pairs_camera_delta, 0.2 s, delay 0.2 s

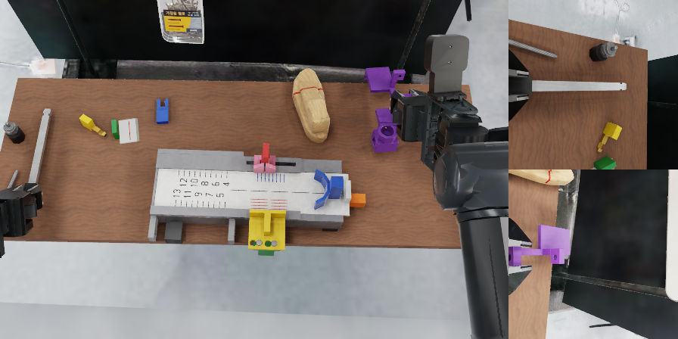R 245 -112 897, -6 -39 92, 100 -7 4, 19. L -357 41 875, 0 -21 98, 100 0 0, 18. Camera 936, 0 -42 -91

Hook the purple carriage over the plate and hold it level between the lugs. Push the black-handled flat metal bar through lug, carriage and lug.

R: position x=-1 y=-5 z=-6 rotation rx=+0.3 ry=+0.0 rz=+0.0 grip=-19 | L: position x=+0 y=-5 z=-2 rotation rx=+0.6 ry=+0.1 rz=-0.2 grip=-18
